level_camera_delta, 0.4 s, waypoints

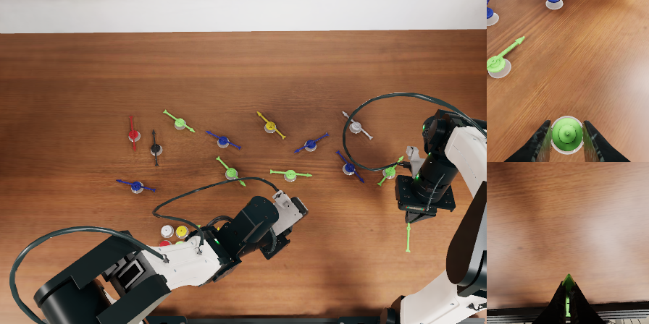R 336 827 219, -4 95 -31, 99 -1 -15, 3. L 83 849 218, 62 67 41, 56 0 -83, 24. Camera 897, -1 92 38, 100 1 0

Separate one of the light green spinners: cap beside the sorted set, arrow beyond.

R548527467498482501497 L513509499501503499476
